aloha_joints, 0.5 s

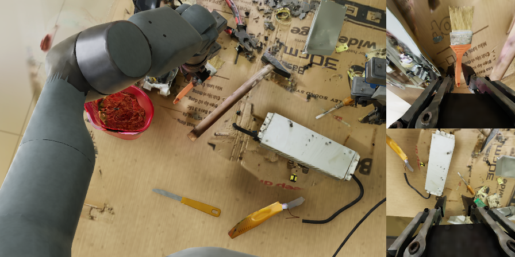R joints -8 49 -46 71 -8 -21 -69, 504 -249 165, -1 8 -100, 100 9 -1, 39. L joints -5 -84 114 -34 -118 42 7, 539 156 23, 0 1 -100, -50 -87 -1, 19. Camera 104 49 1192, 26 6 -96, 23 -97 0
[-0.092, -1.470, 1.982, -0.594, -2.059, 0.725, 0.119, 0.19, -0.135, 0.850, -0.798, 1.232, -0.143, -0.371, -1.199, 0.38]

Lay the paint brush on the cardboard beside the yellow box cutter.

[-0.247, -1.389, 1.951, -0.831, -2.117, 0.736, 0.007, 0.00, -0.135, 0.850, -0.798, 1.232, -0.143, -0.371, -1.199, 0.39]
